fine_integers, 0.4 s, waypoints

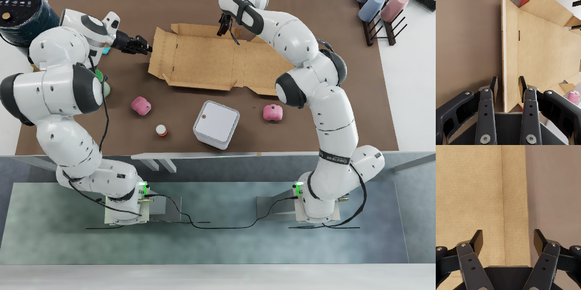R 705 -3 60, -2 35 -94, 99 -14 -7, 70. L 576 318 81, 13 -67 -73, -9 -74 66, 36. Camera -156 16 1131, 27 0 -96, -1 -100 0
70533,-265,6003,-21576,-18455,-3186,6966,57599,31790,8088,24036,-487,1995,3588

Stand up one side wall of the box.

71092,476,2265,-21119,-18719,-3589,6982,57816,28901,4245,24060,-398,2016,3563
